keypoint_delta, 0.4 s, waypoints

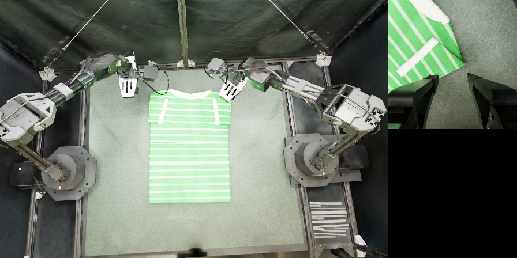R 143 923 344, -8 100 -1, 56 5 83, 40. L -229 933 377, 15 99 2, -3 -1 100, 36. Camera 996, 0 98 21, 100 0 0

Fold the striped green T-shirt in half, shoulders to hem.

R537513535515501493460496513 L505499498500500505499500496
